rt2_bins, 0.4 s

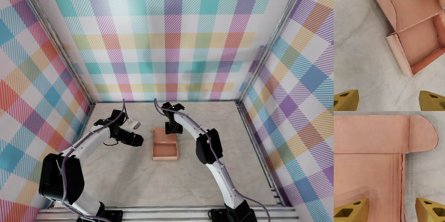R 437 -47 49, 7 1 -100, 2 -100 0, 45. L 338 159 130, 15 -49 -86, -42 -82 40, 57. Camera -56 -8 860, 64 0 -77, -1 -100 -1

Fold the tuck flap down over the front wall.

0 130 124 131 128 129 130 128 128 128 128 128 128 128 95
